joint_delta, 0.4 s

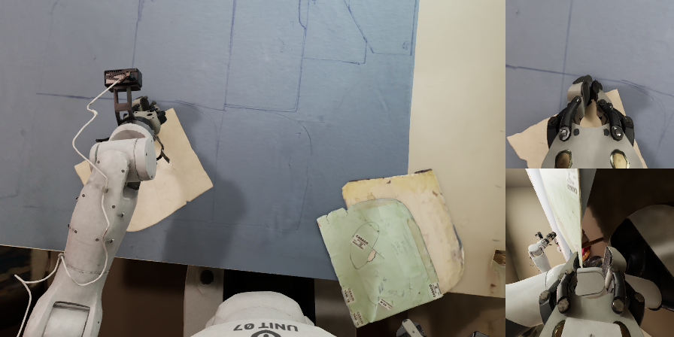R joints -155 -96 130 -98 13 -40 65, -22 -313 2, 74 42 -53, -47 -26 -85, 44. L joints 76 -67 -71 -96 68 25 -59, 475 276 14, 57 8 -82, 10 -99 -3, 0. Camera 300 -2 865, 4 4 -100, 0 -100 -4

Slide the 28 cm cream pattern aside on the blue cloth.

R500500500500500500500501 L532505502472503512494500
